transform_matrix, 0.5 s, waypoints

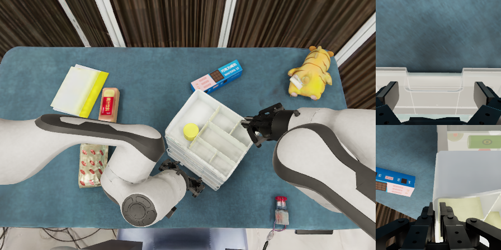R 435 -156 242, 35 53 -78, -84 54 0, 5. L 323 -2 52, 40 -26 -88, 54 84 -1, 80. Camera 192 -17 845, 35 3 -94, 7 -100 -1
right matrix: -0.421 -0.839 0.346 0.435 -0.651 0.545 0.529 -0.156 -0.632 -0.003 -0.775 0.242; gripper: 0.005
left matrix: -0.740 0.544 0.395 0.323 0.476 0.839 -0.264 -0.002 -0.475 -0.007 -0.880 0.052; gripper: 0.080

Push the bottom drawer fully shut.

right matrix: -0.422 -0.838 0.346 0.435 -0.650 0.546 0.529 -0.156 -0.632 -0.002 -0.775 0.242; gripper: 0.000
left matrix: -0.738 0.553 0.387 0.337 0.492 0.833 -0.252 -0.014 -0.462 0.005 -0.887 0.046
